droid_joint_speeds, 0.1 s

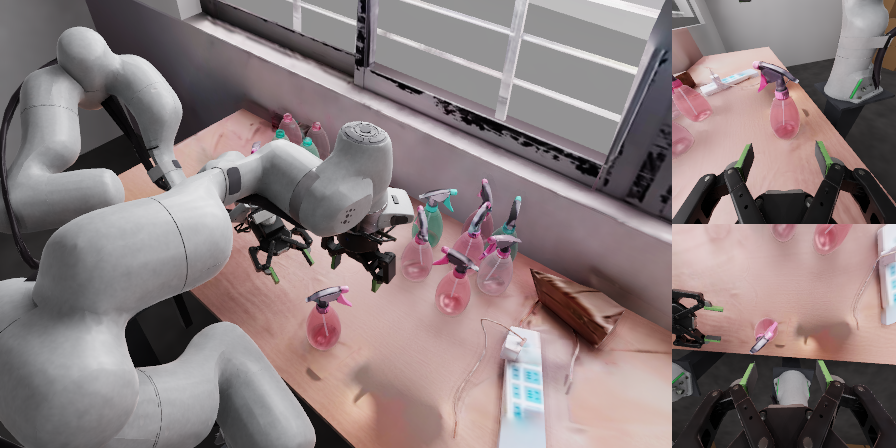R joints -9 -46 17 -156 13 111 -8, 310 -248 278, 0 0 -100, 13 -99 0, 87. L joints 59 64 -76 -153 -33 167 131, 312 -63 118, -21 -91 -37, -97 24 -4, 88. Camera -140 -617 1049, 50 47 -73, 69 -73 0

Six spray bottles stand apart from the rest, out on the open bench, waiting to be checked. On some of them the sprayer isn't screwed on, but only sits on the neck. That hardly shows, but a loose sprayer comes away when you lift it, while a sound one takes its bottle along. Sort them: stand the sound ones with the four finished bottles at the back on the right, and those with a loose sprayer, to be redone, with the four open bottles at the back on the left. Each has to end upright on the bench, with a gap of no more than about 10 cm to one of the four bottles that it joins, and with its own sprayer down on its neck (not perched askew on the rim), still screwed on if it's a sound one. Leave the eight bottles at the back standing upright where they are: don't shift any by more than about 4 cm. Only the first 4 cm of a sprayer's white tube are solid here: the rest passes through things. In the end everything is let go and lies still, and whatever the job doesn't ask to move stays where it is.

[0.00, 0.00, 0.00, 0.00, 0.00, 0.00, 0.00, 0.00, -0.31, 0.30, 0.05, 0.09, 0.07, 0.36, 0.00, 0.00]
